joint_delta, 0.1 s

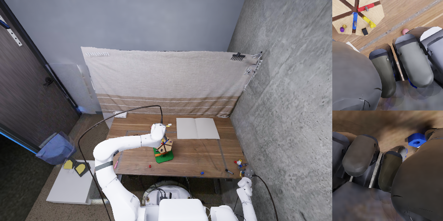R joints -84 -40 20 -86 -5 -23 -10, 416 -678 9, 65 9 -76, -16 99 -2, 36, tips -15 -144 236, -13 -186 237, 4 -138 136, 28 -137 128, 36 -151 114. L joints -67 38 113 -124 -20 67 -39, 531 75 379, -22 6 -97, 95 25 -20, 92, tips -68 118 222, -69 224 220, -24 140 124, -1 144 121, 16 150 113. Camera -42 73 1317, 67 -2 -74, -2 -100 1

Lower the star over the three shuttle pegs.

R508499492508497503499501m500500500r500500500l500500500 L500500500500500500500502t500500500i500500500
